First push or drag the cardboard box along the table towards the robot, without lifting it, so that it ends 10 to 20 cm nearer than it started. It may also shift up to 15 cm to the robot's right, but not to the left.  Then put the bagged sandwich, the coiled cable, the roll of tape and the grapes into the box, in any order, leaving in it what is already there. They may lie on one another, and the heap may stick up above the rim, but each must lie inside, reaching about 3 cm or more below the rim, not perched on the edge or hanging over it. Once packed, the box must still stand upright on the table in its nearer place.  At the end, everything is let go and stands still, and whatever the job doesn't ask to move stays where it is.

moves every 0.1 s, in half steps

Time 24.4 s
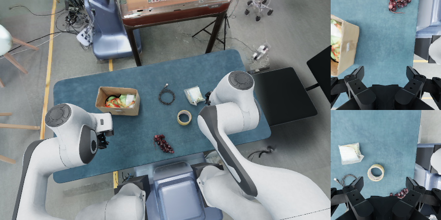C572 R552684304500600502520502402085e576600187 L429684279501600501521501402085e453600162

L497510526500504500495
L495520550499508502495
L492532573497510500491
L489542589494514501495
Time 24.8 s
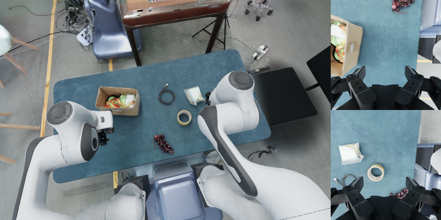C572 R552684304500600502520502402085e576600187 L429685283501600503519503402078e452599166

L486548597492516501491
L485550601490516500495
L485550601490516500490
L483548600492516501495
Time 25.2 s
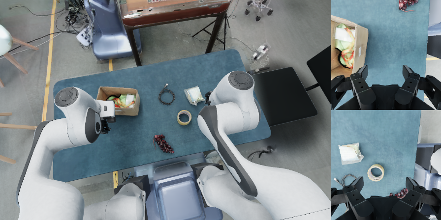C572 R552684304500600502520502402085e576600187 L428691296501600501513501401068e449594182

L485546598493516502491
L483544597494516501495
L484544595494516501491
L482544596494516501495
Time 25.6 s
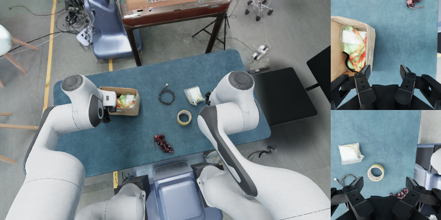C572 R552684304500600502520502402085e576600187 L427696308501600499506499400058e446592198

L486536571496512502500
L487540564496512502489
L487540557496512502489
L488540552497512503490
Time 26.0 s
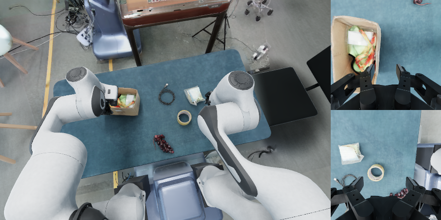C572 R552684304500600502520502402085e576600187 L426700317502600498502498400045e444592208

L489532540497510503500
L489534532497510503500
L490534525497510503500
L489534520497510503500
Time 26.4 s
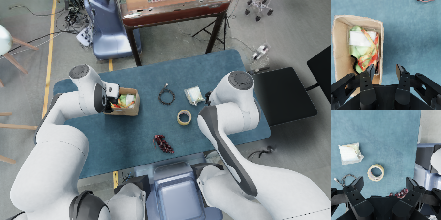C572 R552684304500600502520502402085e576600187 L426704320502600497500497400045e443593214

L491532518497508503500
L491530518499508504500
L491530518499508504500
L491530518499508504500
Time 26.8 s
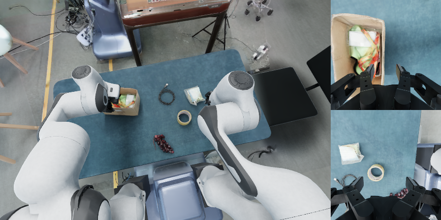C572 R552684304500600502520502402085e576600187 L426707322501600497498497400045e443594216

L490528515497508503500
L490522515497508503500
L490516512497506503500
L490512512500506503500
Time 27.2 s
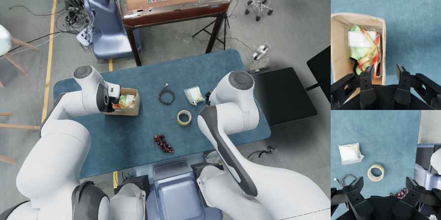C572 R552684304500600502520502402085e576600187 L426709322501600496497496400045e442594218

L491512511500506503500
L491512508500506503500
L492512507
L495508506
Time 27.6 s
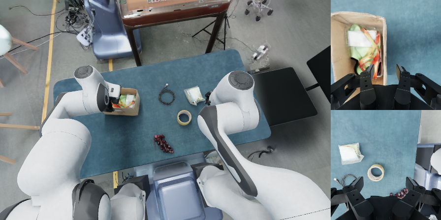C572 R552684304500600502520502402085e576600187 L425710323500600496495496400045e442595219

L496504505
L497500503
hold
hold
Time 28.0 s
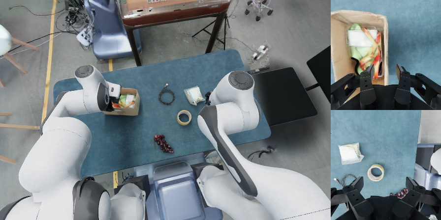C572 R552684304500600502520502402085e576600187 L424710324500600496494496400045e442595221

hold
hold
L498498496
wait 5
L502518494500498500500
L502538491500496500500
L502564491
L502584494
L501580496
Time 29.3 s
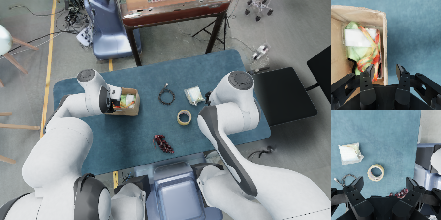C572 R552684304500600502520502402085e576600187 L424717323500600497494497400045e442596222

L501566498
L502544501
L502528501
L502516501
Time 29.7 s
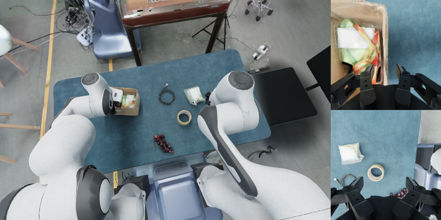C572 R552684304500600502520502402085e576600187 L424723323500600496494496400045e441597226

L501510498
L501510498
L501510498
L501510498500496500460
L501510498500496500460
